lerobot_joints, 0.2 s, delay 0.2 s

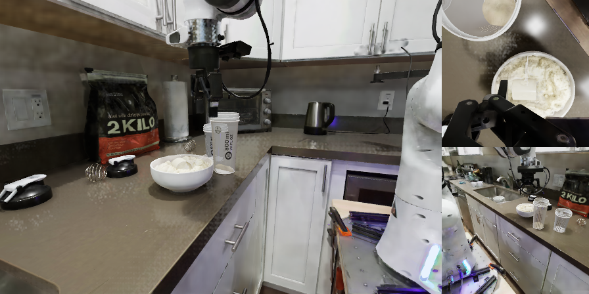R joints -9 -12 9 -129 -1 118 -46, 485 -5 190, 0 -5 -100, -74 68 -4, 88. Camera 228 535 245, 36 -90 -23, -93 -37 0
{"j1.pos": -9.3, "j2.pos": -12.2, "j3.pos": 9.4, "j4.pos": -128.7, "j5.pos": -0.8, "j6.pos": 117.6, "j7.pos": -45.9, "grip.pos": 100}

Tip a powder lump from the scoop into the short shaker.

{"j1.pos": -9.0, "j2.pos": -11.5, "j3.pos": 8.9, "j4.pos": -127.6, "j5.pos": 0.6, "j6.pos": 115.6, "j7.pos": -47.8, "grip.pos": 100}
